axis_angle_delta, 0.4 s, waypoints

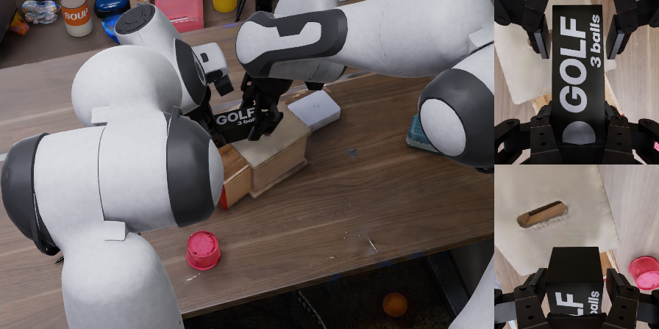R 559 -33 181, 0 35 -94, -100 0 0, 55. L 559 36 178, 0 -35 -94, -100 -1 1, 39. Camera -278 229 1212, 58 -18 -80, -29 -96 0

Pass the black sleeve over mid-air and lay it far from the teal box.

right position: -0.1 0.0 -0.3; rotation: -0.87 0.45 -0.20 0.5; gripper: 7.0
left position: 0.1 -0.1 0.0; rotation: 0.52 0.08 -0.85 0.4; gripper: 0.0
